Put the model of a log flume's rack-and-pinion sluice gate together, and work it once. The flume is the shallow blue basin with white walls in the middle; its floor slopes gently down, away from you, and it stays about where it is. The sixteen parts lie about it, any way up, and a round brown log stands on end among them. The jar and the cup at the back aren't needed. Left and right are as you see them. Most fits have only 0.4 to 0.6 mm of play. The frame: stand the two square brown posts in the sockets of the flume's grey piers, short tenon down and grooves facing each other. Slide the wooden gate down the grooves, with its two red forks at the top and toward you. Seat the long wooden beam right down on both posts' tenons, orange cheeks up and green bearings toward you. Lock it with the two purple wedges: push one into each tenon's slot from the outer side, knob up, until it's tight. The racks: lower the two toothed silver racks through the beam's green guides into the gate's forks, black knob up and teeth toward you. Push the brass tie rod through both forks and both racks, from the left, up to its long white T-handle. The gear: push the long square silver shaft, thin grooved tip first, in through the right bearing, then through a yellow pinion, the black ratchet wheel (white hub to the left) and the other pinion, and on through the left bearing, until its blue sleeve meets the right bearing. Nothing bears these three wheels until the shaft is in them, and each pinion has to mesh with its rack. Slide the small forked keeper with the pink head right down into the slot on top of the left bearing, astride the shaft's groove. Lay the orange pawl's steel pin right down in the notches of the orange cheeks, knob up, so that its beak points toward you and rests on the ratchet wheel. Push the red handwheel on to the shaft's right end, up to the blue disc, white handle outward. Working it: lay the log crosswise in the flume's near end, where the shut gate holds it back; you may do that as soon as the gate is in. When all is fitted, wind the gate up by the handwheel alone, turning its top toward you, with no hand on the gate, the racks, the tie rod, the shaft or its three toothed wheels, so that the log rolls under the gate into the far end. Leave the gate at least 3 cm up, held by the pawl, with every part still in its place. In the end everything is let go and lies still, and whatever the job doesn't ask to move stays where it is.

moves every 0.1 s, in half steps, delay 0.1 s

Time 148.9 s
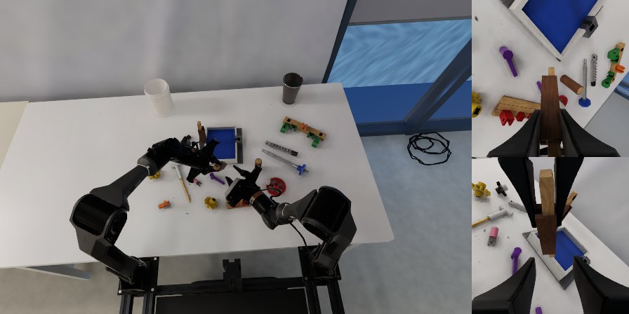C561 R490716355443528578559448562041 L480710358555581518558447562021

L521508484492506497490
L510512491496504498490
L507512493
L506514495
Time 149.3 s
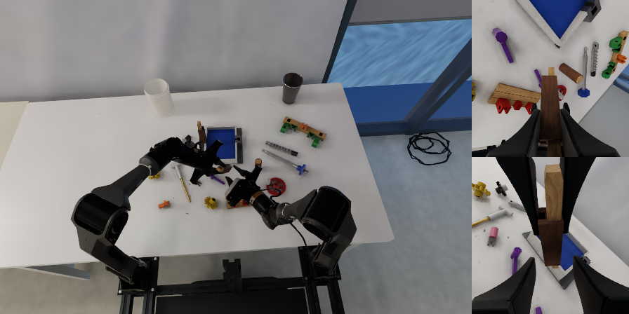C561 R490716355443528578559448562041 L483709356559580514557447562021

L506514495
L506512495
L503508495
L502504496
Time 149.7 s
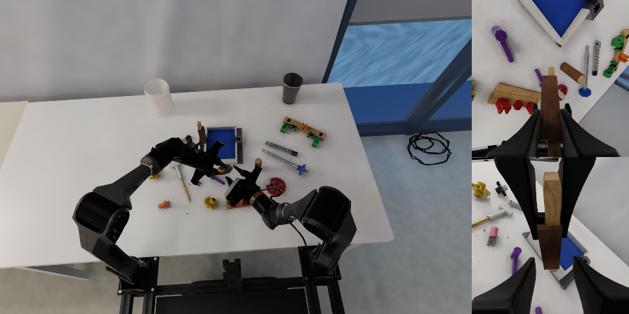C561 R490716355444528578559448562041 L483711355559580513558447562021

hold
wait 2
R493508507497498500500
R485516513495496497500
R485514510495496497500
